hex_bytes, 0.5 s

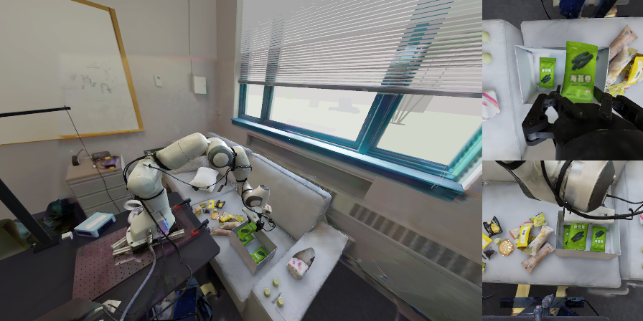R 144 891 703, -14 98 -10, -60 0 80, 74. Camera 1075, 3 45 89, 100 -6 0

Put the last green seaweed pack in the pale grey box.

7327B1C2E8058007F918C
